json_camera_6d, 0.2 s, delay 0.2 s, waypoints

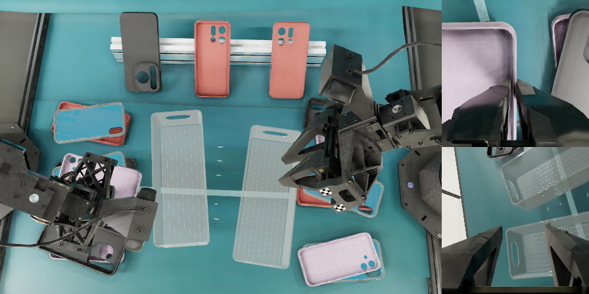R 94 27 526, -73 32 60, 25 -70 67, 35. L -209 96 693, 1 15 99, -25 96 -14, 3. Camera 790, -2 -28 -96
{"right": {"position": [0.094, 0.027, 0.526], "rotation": [-0.638, -0.640, -0.428, 0.248, -0.697, 0.673], "gripper": 0.035}, "left": {"position": [-0.209, 0.096, 0.693], "rotation": [0.969, 0.242, -0.048, -0.247, 0.958, -0.144], "gripper": 0.003}}

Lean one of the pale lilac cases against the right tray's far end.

{"right": {"position": [0.059, 0.038, 0.513], "rotation": [-0.682, -0.719, -0.136, 0.374, -0.502, 0.780], "gripper": 0.034}, "left": {"position": [-0.169, 0.107, 0.658], "rotation": [0.854, 0.513, -0.088, -0.510, 0.859, 0.057], "gripper": 0.000}}
